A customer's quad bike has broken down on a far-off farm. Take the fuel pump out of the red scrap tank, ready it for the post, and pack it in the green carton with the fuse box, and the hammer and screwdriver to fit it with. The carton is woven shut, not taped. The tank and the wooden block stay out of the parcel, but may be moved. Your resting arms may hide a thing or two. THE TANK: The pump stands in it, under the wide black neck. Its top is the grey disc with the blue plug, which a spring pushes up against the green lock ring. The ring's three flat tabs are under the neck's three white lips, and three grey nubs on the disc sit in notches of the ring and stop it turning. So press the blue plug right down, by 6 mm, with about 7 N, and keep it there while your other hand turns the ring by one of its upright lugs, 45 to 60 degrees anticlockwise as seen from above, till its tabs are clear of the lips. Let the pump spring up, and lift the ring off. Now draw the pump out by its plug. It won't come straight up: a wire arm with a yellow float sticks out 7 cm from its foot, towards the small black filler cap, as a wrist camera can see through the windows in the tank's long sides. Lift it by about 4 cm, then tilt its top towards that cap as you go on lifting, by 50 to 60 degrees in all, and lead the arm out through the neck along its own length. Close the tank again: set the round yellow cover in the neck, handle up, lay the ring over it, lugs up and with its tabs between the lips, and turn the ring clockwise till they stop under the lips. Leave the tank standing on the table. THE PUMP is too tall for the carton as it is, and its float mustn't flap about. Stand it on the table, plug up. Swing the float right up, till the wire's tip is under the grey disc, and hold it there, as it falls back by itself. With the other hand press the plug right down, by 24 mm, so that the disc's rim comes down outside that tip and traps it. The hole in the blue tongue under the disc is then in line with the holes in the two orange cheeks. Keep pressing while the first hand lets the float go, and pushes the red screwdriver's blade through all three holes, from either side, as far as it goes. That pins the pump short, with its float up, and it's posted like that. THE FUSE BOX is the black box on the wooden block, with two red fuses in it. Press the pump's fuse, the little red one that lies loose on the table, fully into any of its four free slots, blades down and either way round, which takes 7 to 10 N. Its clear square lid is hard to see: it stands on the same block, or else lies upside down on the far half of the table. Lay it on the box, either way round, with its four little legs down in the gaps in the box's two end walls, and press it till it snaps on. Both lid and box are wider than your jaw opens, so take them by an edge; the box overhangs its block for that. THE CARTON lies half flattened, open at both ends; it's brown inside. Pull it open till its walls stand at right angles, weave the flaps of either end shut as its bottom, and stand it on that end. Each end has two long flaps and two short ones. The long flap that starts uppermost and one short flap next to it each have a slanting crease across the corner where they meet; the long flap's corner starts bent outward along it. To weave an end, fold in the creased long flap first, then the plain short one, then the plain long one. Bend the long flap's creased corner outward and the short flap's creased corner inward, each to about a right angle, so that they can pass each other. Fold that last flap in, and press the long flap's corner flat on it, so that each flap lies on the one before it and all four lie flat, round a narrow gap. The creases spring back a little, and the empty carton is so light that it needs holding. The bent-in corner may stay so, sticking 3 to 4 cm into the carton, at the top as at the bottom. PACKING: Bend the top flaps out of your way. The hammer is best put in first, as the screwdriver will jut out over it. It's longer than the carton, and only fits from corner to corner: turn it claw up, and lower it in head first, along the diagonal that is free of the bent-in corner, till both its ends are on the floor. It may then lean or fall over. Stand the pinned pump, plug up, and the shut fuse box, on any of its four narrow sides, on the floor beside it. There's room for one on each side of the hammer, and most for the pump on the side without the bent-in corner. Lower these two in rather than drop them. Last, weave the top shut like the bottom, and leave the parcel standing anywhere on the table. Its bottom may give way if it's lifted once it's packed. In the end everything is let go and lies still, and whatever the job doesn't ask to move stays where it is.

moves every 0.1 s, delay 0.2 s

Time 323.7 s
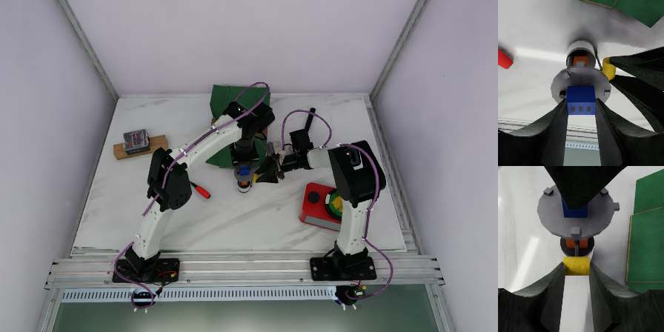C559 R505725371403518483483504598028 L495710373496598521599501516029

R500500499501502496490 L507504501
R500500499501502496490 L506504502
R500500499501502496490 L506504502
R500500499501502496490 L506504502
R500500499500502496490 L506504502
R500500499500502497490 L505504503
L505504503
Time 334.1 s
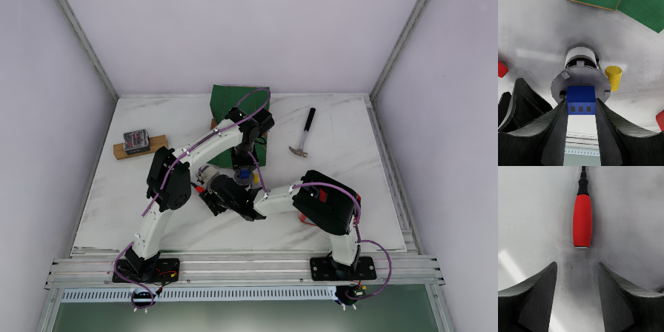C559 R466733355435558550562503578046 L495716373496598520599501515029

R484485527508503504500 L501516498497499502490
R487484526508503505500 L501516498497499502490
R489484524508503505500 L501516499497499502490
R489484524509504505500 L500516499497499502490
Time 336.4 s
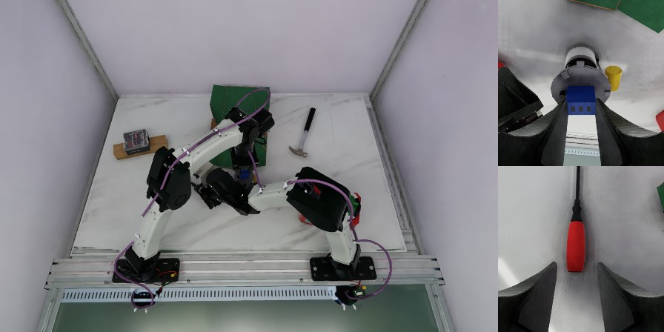C559 R462732361435555552562501578046 L495716373496598520599501515029

R497493506503502503500 L501516498497499502490
R497493506503502503500 L501516498497499502490
R493500508503502503500 L500517499497499502490
R490506510503503503500 L500517499497499502490
R489509510502503502500 L500518499497499502490
R491510508502503502500 L501518498497499502490
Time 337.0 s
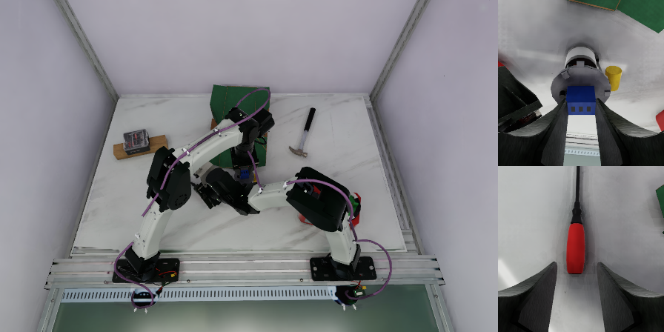C559 R461732361434554552563501578046 L495716373496598520599501515029

R492505507502502503500 L501519498497499502490
R492501507503502504500 L501519498497499502490
R492499506502502504500 L500519499497499502490
R493500505502502504500 L500520499497499502490
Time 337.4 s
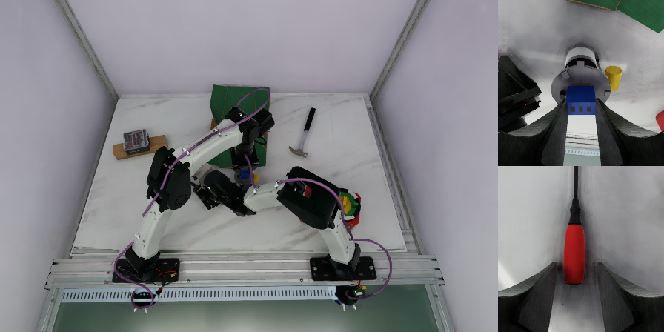C559 R460738362436555553563500577046 L495716373496598520599501515029

R495502504502502503500 L500520499497499502490
R497505503502502502500 L501521499497499502490
R498506502 L501521498497499502490
R500506501 L501521499497499502490
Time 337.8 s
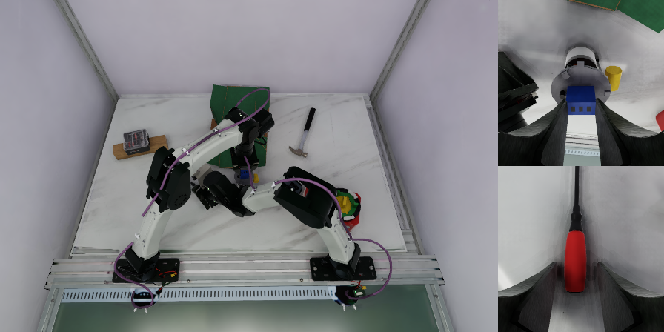C559 R458738363434553554563500577046 L495716373496598520599501515029

R501506500 L501521499497499502490
R502506500 L501521499497499502490
R502506499 L501521499497499502490
R502506499 L501521499497499502490
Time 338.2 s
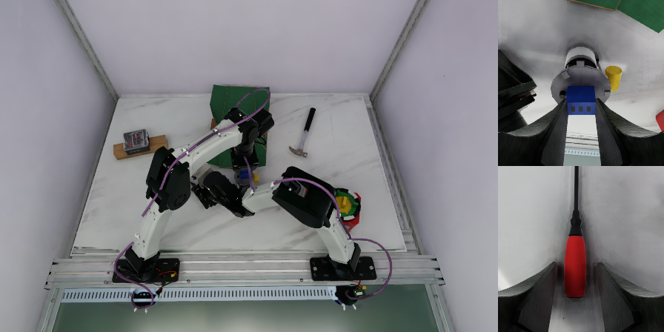C559 R457738364434551555564500577046 L495716373496598520599501515029

R502506499 L501521499497499502490
R502506499 L501521499497499502490
R502506499 L501521499497499502490
R502506499 L501521499497499502490
R503506499 L501521499497499502490
R503506499 L501521499497499502490
R504506499 L501521499497499502490
R504506499 L501521499497499502490
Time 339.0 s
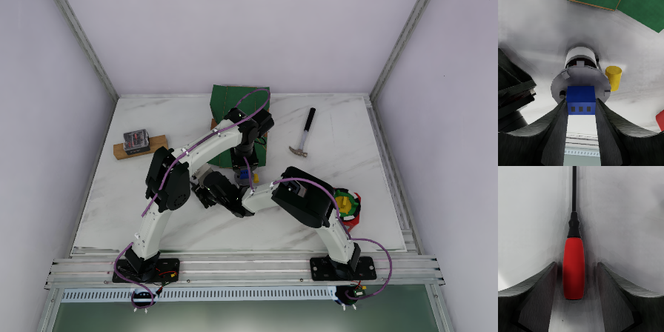C559 R457738365434550556565500576046 L495716373496598521599500515029

R504506499 L501521499497499502490
R503506499 L501521499497499502490
R503506498 L501521499497499502490
R503506498 L501521499497499502490
R503506498 L501521499497499502490
R504506499 L501521499497499502490
R504506499 L501521499497499502490
R503506499 L501521499497499502490
R503506498 L501521499497499502490
R503506498 L501521500497499502490
R503506498 L501521499497499502490
R503506498 L501521499497499502490
R503506499498500498460 L501521499497499502490
R504506499498500498460 L501521499497499503490
R504506499498500498467 L501521500497499503490
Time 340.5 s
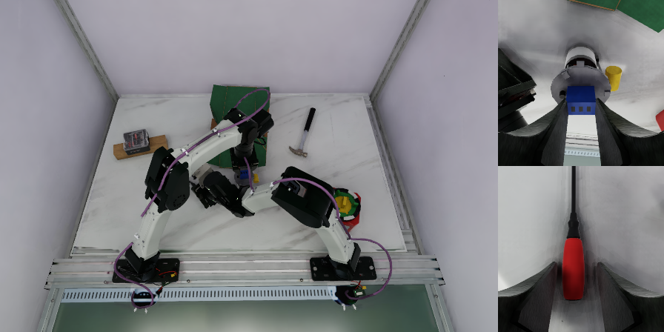C559 R457738365434550556565500576040 L495716373497598521599500515029

R503506497499499498478 L501521500497499502490
R503506497499499498478 L501521500497499502490
R503506497498499498478 L501521499497499503490
R503506497 L501521499497499503490
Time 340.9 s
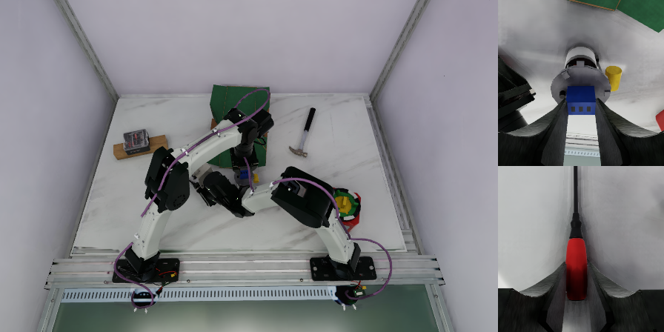C559 R457738365434550556565500576023 L495716373497598521599500515029

R503506497 L501521499497499503490
R502506496 L501521500497499502490
R503506496 L501521500497499502490
R502506496 L501521500497499503490
R503506496 L501521499497499503490
R503506497 L501521499497499503490
R503506497 L501521500497499502490
R503506497 L501521500497499503490
R502506496 L501521500497499503490
R502506496 L501521499497499503490
R502506496 L501521500497499502490
R503506497 L501521500497499503490
R503506497 L501521500497499503490
R503506497 L501521499497499503490
R502506496 L501521500497499503490
R502506496 L501521500497499503490
R502505496 L501521499497499502490
R503505497 L501520500497499502490
R503506497 L501521500497499503490
R502506496 L501521500497499503490
R502505496 L501521499497499503490
R502506496 L501521500497499502490
R503505497 L501521500497499503490
R503505497 L501521500497499503490
R503491495498500498490 L501521499497499502490
R504476493498500497490 L501521500497499502490
R515469476492508495490 L501521500497499503490
R526463460487516494490 L501521499497499503490
R540461442486525495490 L501521499497499503490
R549462432488532496490 L501521500497499503490
R565467436494537498490 L501521500497499503490
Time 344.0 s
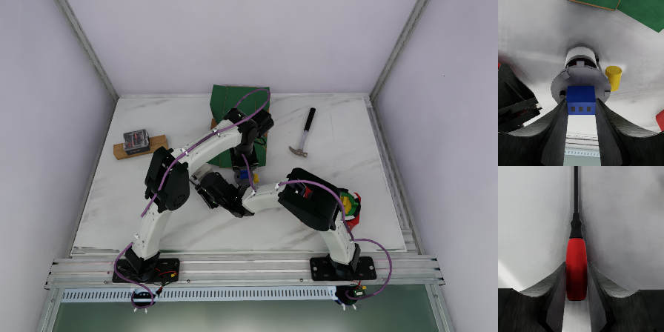C559 R462736358444561556571500571023 L495716373497598521599500515029

R577473445499541498490 L501521500497499503490
R588478458508542500490 L501520500497499502490
R592477468516541503490 L501521500497499503490
R582479482522534507490 L501521499497499503490
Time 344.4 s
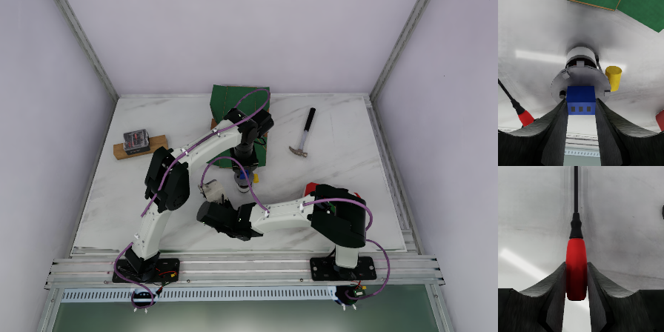C559 R477729335465569563587499550023 L495716373497598521599500515029

R570480494524528510490 L501521499497499503490
R544481512520520511490 L501521500497499503490
R523481521515513510490 L501521500497499502490
R508480526511508510490 L501521500497499503490
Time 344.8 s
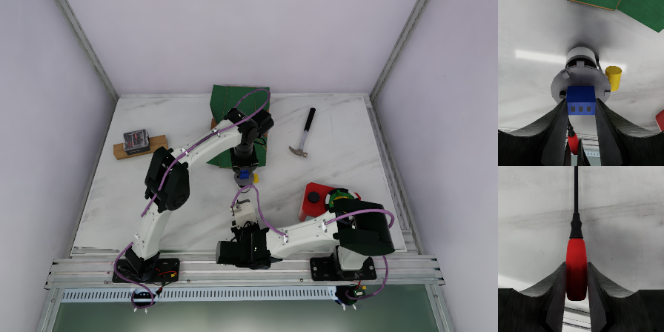C559 R500728325485560579596491525023 L495716373497598521599500515029

R501481526508505509490 L501521500497499503490
R498482519507503508490 L501521499497499503490
R497482513507501507490 L501521500497499502490
R498483508506500506490 L501521500497499503490
